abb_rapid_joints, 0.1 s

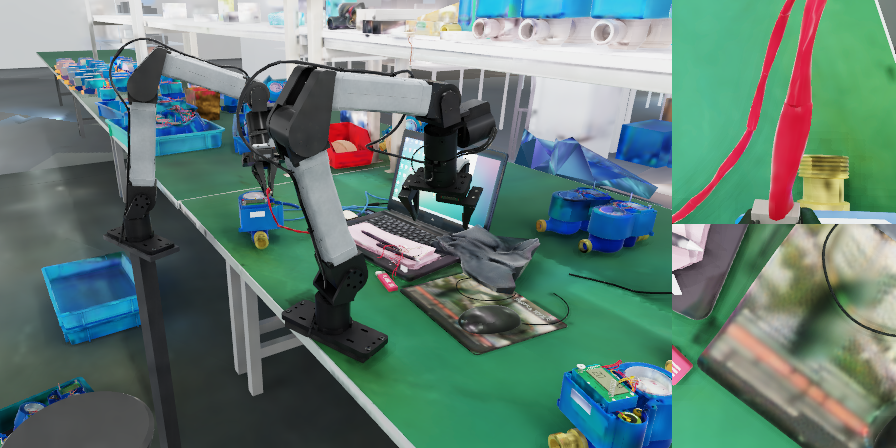R joints -24 72 65 -69 -11 -36, 238 -380 174, 28 8 -96, 23 -97 -1, 97. L joints -35 98 78 -69 33 89, 205 59 146, -29 -45 -84, -83 56 -2, 12. Camera -626 -832 544, 72 59 -37, 64 -77 0
T_ROB_R: MoveAbsJ [-23.5,72.3,64.9,-69.1,-10.8,-35.8], vmax, fine, tool0;
T_ROB_R: g_MoveTo 96.6;
T_ROB_L: MoveAbsJ [-34.8,97.7,77.6,-68.7,32.6,89.3], vmax, fine, tool0;
T_ROB_L: g_MoveTo 11.7;

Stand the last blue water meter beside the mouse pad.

T_ROB_R: g_MoveTo 98.2;
T_ROB_L: MoveAbsJ [-44.1,107.5,94.7,-70.8,20.1,77.0], vmax, fine, tool0;
T_ROB_L: g_MoveTo 0.0;
